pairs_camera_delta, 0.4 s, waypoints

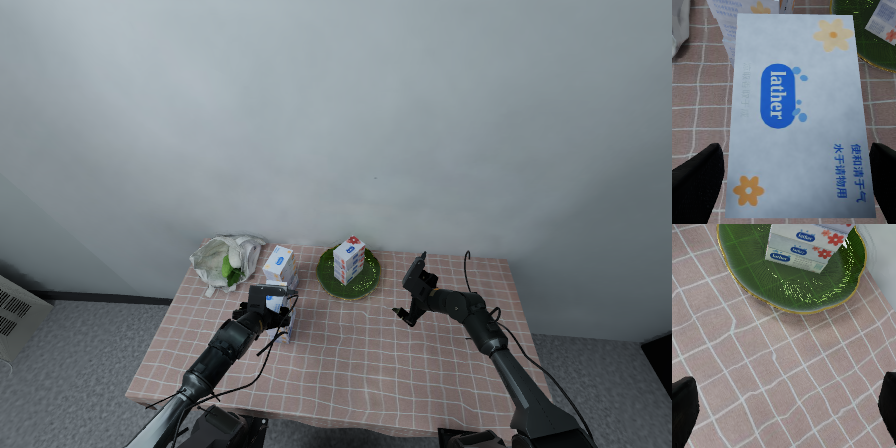R 202 205 803, -33 15 93, 56 -76 32, 99. L -180 237 769, 9 5 99, 99 9 -10, 78. Camera 962, 1 -65 -76

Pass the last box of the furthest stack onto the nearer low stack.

R: rotation rx=-0.1 ry=-0.1 rz=-0.1 grip=+1 | L: position x=-1 y=-7 z=-21 rotation rx=-0.7 ry=+0.3 rz=+0.6 grip=+22
